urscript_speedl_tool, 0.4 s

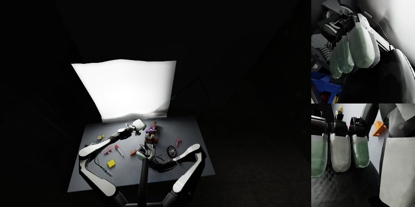R -81 1072 385, 1 82 57, 99 4 -9, 9, tips 44 87 62, 47 56 70, 19 76 -1, 32 72 -13, 47 73 -29. L -118 1081 532, 36 93 -10, 65 -17 74, 30, tips 14 -99 66, 19 -46 73, 9 -76 -4, 27 -74 -14, 44 -77 -30. Camera 1200, 1 78 63, 100 -1 0

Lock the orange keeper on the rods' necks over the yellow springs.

speedl(in_tool([0.000, 0.000, 0.000, 0.00, 0.00, 0.00]), a=5) # right
rq_move(255) # right
set_thumb([0.000, 0.000, 0.000]) # right
set_index([0.000, 0.000, 0.000]) # right
set_middle([0.000, 0.000, 0.000]) # right
set_ring([0.000, 0.000, 0.000]) # right
set_little([0.000, 0.000, 0.000]) # right
speedl(in_tool([0.020, -0.239, 0.077, 0.40, -0.68, 0.30]), a=5) # left
rq_move(158) # left
set_thumb([0.000, 0.000, 0.000]) # left
set_index([0.000, 0.000, 0.000]) # left
set_middle([0.000, 0.000, 0.000]) # left
set_ring([0.000, 0.000, 0.000]) # left
set_little([0.000, 0.000, 0.000]) # left
